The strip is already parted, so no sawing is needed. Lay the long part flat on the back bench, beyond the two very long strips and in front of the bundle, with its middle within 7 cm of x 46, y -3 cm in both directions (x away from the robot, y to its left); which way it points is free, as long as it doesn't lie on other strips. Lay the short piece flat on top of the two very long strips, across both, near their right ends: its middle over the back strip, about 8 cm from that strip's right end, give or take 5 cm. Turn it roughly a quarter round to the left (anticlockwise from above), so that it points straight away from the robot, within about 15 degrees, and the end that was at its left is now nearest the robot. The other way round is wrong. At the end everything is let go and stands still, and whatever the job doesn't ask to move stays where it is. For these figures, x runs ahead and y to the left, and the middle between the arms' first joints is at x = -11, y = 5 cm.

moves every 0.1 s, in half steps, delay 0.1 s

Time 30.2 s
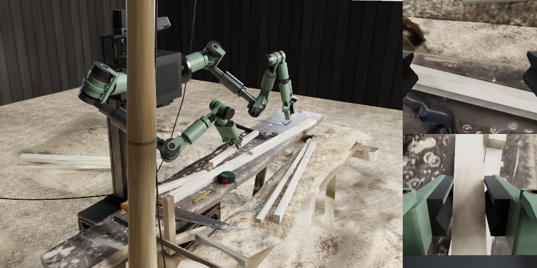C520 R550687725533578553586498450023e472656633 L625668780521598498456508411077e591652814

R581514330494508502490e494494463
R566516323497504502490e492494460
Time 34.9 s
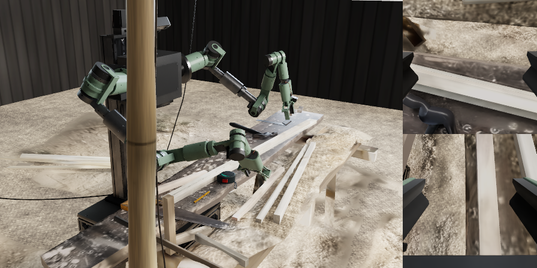C520 R564690649531577555586502449066e467654614 L625668780521598498456508411077e591652814

R468490528494504509500e494508502
R460490537493506512500e492510503
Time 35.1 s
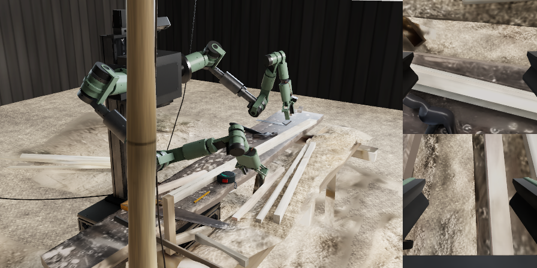C520 R561689652529579553585504448066e466654615 L625668780521598498456508411077e591652814

R449492542495506513500e491510501
R439494546493504514500e491512501
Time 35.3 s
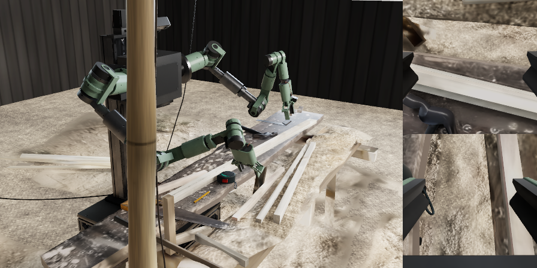C520 R556688656526582551584507445066e466655615 L625668780521598498456508411077e591652814

R430498547488506515500e491510501
R421500548486508514500e488512501
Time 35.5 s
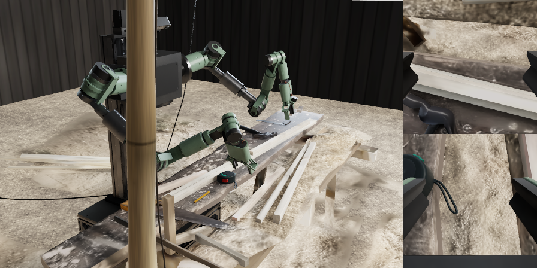C520 R549687661523585548582510443066e465656615 L625668780521598498456508411077e591652814

R413506549486506514500e489512502
R408510545486506514500e489512502
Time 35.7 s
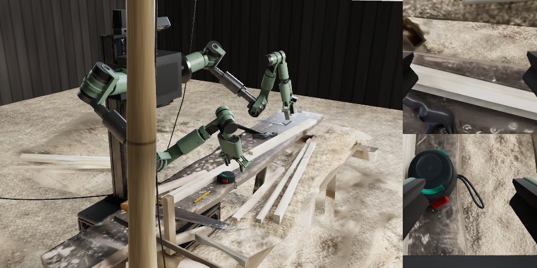C520 R540687666519589542579512440066e464658615 L625668780521598498456508411077e591652814

R401512540484508516500e488512501
R398516535483508514500e490510499
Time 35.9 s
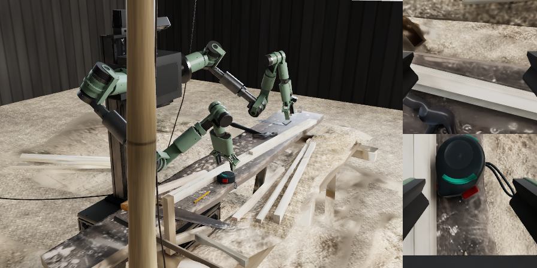C520 R530688671515592537576513436066e462659615 L625668780521598498456508411077e591652814

R398518528482508509500e487512499
R399520518481508508500e487512499
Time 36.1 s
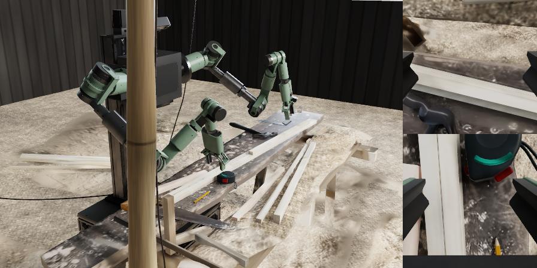C520 R519690674511595530573513433066e461660615 L625668780521598498456508411077e591652814

R402520513483508507500e488510501
R410520505484508506500e490510499
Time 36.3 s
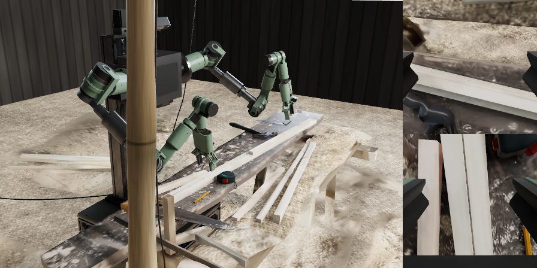C520 R508692676509597523570510429066e460661615 L625668780521598498456508411077e591652814

R416518501483506504500e493508500
R426516497485506503500e494506502
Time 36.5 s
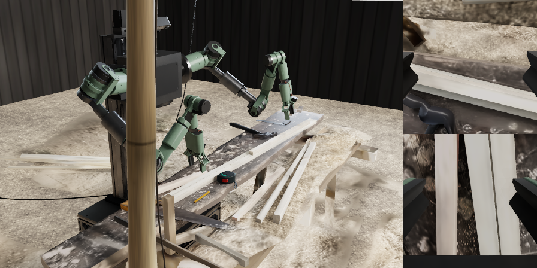C520 R498695677508598517567507426066e459662615 L625668780521598498456508411077e591652814

R438512494488506501500e493506500
R451510495490504499500e494506499
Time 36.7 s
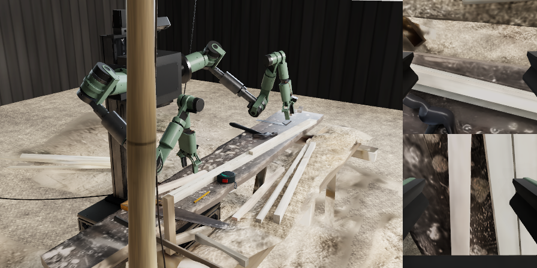C520 R489696676508599511564503424066e458663615 L625668780521598498456508411077e591652814

R465508495493502500500e494504499
R481504496e496502498
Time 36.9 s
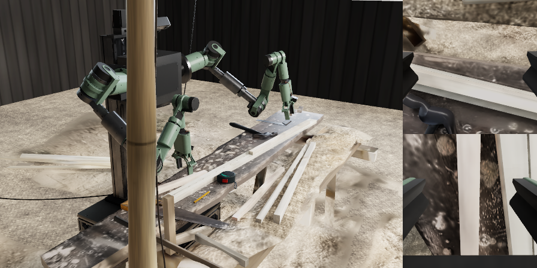C520 R486697675508599508564501423066e458663615 L625668780521598498456508411077e591652814

R492502498e497502499
hold
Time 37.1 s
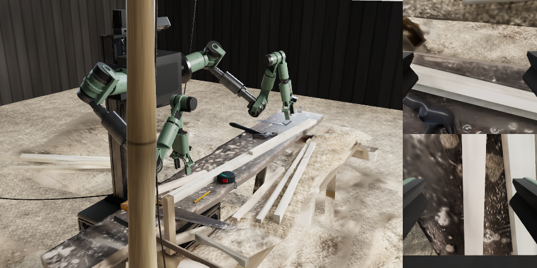C520 R484697676507599507564501423066e458663615 L625668780521598498456508411077e591652814

hold
hold
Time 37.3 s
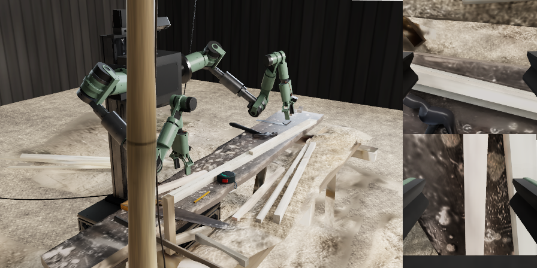C520 R484698676507599507564501423066e458663615 L625668780521598498456508411077e591652814

hold
R502510499500500500477
R505520497500498500477
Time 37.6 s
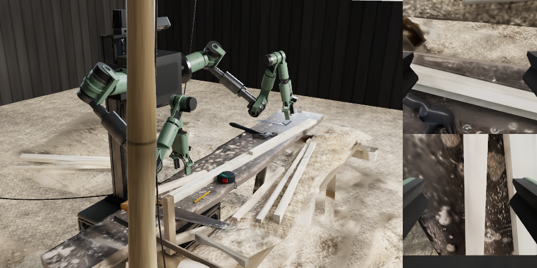C520 R483698676507599507564501423063e457664615 L625668780521598498456508411077e591652814

R505524497500498500480
R504524495
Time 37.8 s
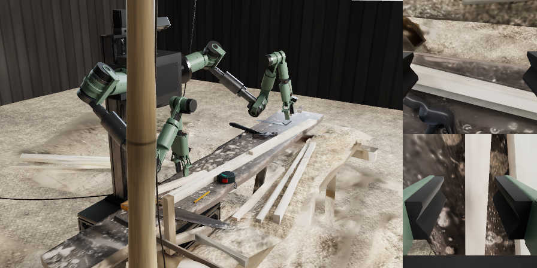C520 R484700676507599508565501424039e456664614 L625668780521598498456508411077e591652814

R502526496
R501528497
